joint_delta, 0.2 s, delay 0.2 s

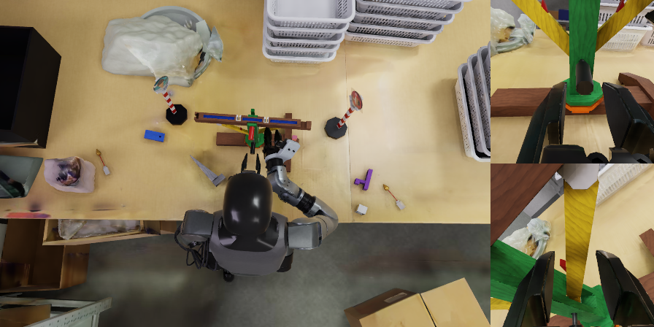R joints -32 -28 46 -29 64 -15 -56, 324 -41 162, 97 15 -20, -2 -75 -66, 34. L joints -8 15 -58 -13 -3 -5 60, 249 15 98, 100 0 -2, 0 -100 5, 29. Camera -48 9 1340, 21 2 -98, 10 -100 0

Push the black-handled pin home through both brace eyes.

R500500500500500500500501 L493518467488489498536501
